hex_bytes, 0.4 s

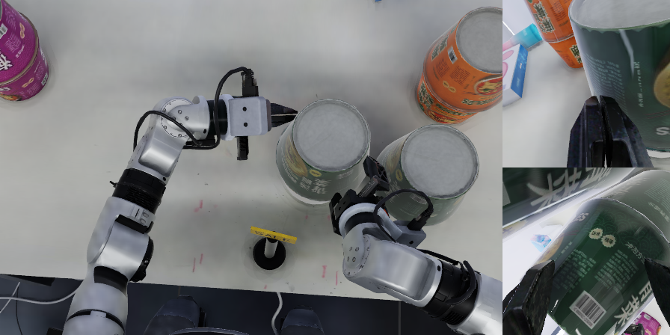R 143 829 210, 2 66 75, -50 66 -57, 68. L 56 836 310, 93 33 16, 4 34 -94, 0. Camera 993, 0 96 27, 100 0 0

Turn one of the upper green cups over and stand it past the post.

74179280D84777C82527D8BF85F85778E88A897FFF
